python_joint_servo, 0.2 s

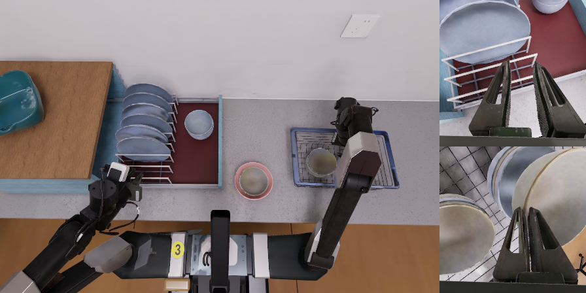R joints -12 124 -113 72 -29 14, 362 -483 159, -8 -50 -86, -41 -77 49, 2. L joints -31 53 -44 20 15 -6, 222 253 271, 80 -24 -55, -29 -96 0, 19. Camera 5 -1 1025, 38 0 -92, 1 -100 1
right.servo_j([-0.210, 2.162, -1.967, 1.259, -0.500, 0.238])
right.gripper.move(0.002)
left.servo_j([-0.539, 0.927, -0.767, 0.341, 0.258, -0.106])
left.gripper.move(0.019)

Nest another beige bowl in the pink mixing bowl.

right.servo_j([-0.212, 2.167, -2.082, 1.351, -0.503, 0.235])
right.gripper.move(0.000)
left.gripper.move(0.020)
